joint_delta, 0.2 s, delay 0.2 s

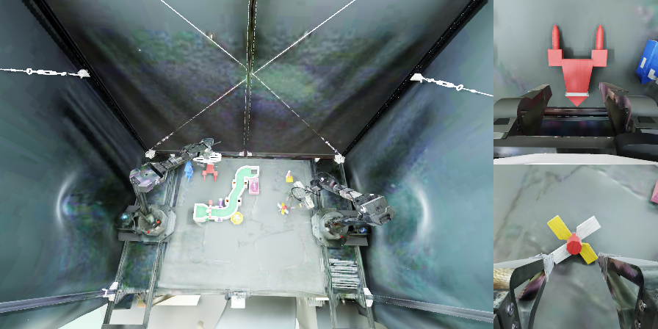R joints -67 -11 61 59 57 -133, 114 -252 65, -29 65 -70, 90 43 3, 43. L joints 51 16 9 2 58 -40, 332 207 74, 8 -2 -100, 1 100 -2, 63. Camera -234 9 1226, 45 -1 -90, 2 -100 2

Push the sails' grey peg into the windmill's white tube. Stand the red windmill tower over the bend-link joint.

R520534509530489495501 L497515517498486497501
